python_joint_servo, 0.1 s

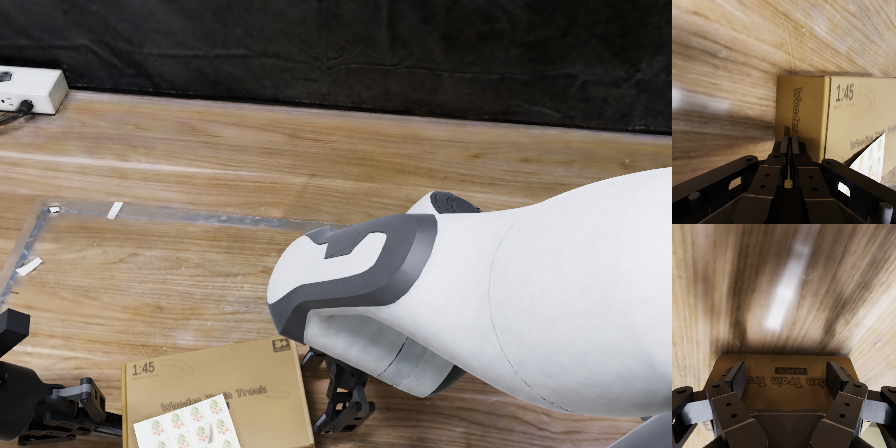R joints 17 28 9 -123 40 147 17, 482 48 44, -14 40 -91, -95 -32 0, 70. L joints 9 14 9 -146 -68 134 17, 417 280 52, 19 -62 -77, 23 -73 64, 2. Camera 126 -1 804, 63 5 -77, 10 -100 1
right.servo_j([0.292, 0.484, 0.162, -2.155, 0.691, 2.567, 0.299])
right.gripper.move(0.070)
left.servo_j([0.158, 0.252, 0.165, -2.547, -1.194, 2.333, 0.293])
left.gripper.move(0.002)

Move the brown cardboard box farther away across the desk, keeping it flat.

right.servo_j([0.298, 0.488, 0.167, -2.153, 0.695, 2.576, 0.306])
left.servo_j([0.150, 0.252, 0.156, -2.549, -1.209, 2.343, 0.292])
left.gripper.move(0.000)
